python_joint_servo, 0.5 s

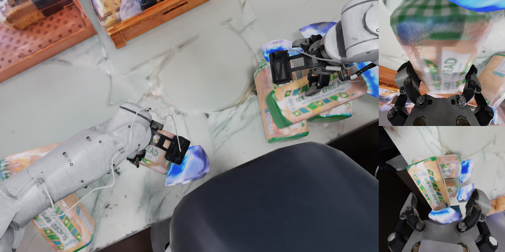R joints -100 12 106 -121 -3 -36 73, 324 -341 298, 8 11 -99, 95 -30 5, 120. L joints -1 -58 16 -105 45 -57 -51, 337 98 166, -2 -2 -100, -68 74 0, 111. Camera 193 28 1072, 15 -7 -99, -41 -91 0
right.servo_j([-1.747, 0.202, 1.851, -2.117, -0.044, -0.628, 1.271])
right.gripper.move(0.120)
left.servo_j([-0.024, -1.015, 0.285, -1.830, 0.785, -0.989, -0.887])
left.gripper.move(0.111)

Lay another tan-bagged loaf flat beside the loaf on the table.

right.servo_j([-1.648, 0.223, 1.675, -2.317, -0.205, -0.678, 1.349])
left.servo_j([-0.296, -1.224, 0.583, -1.775, 1.445, -0.982, -0.082])
left.gripper.move(0.080)
